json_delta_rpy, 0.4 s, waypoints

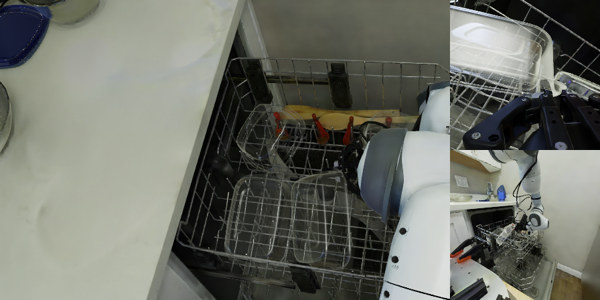R 585 143 -239, 1 96 -28, 87 13 48, 10. Camera -4 0 856, 49 29 -82, 14 -96 -26

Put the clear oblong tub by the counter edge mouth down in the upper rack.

{"arm": {"position": {"x": 0.9, "y": 0.3, "z": 1.9}, "rotation": {"roll": 0.6, "pitch": 0.8, "yaw": -0.5}, "grip": 0.01}}
